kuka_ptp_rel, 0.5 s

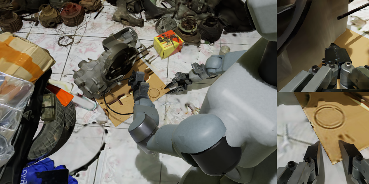R joints -56 55 -10 55 15 18 -32, 417 -190 13, 46 65 -61, 84 -53 6, 30. L joints 29 -91 56 -27 -38 -27 -15, 604 -120 81, 80 -53 -29, -59 -77 -25, 0. Camera -45 481 1321, 37 -36 -86, -70 -71 0

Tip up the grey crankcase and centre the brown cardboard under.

R: PTP_REL {A1 -0.28, A2 -0.34, A3 0.09, A4 0.54, A5 0.12, A6 -0.15, A7 0.04}
R: GRIP(30.4)
L: PTP_REL {A1 -0.52, A2 -0.21, A3 -0.38, A4 0.28, A5 -0.16, A6 -0.38, A7 -0.26}
